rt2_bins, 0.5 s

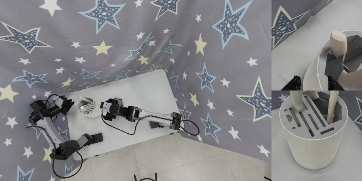R 187 91 280, 37 75 -55, 90 -44 -1, 93. L 293 315 262, 44 -65 -62, -75 -65 14, 27. Camera 46 -91 1163, 24 -6 -97, -24 -97 0

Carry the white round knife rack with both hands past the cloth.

0 128 128 128 128 128 128 0 125 130 136 130 129 133 159
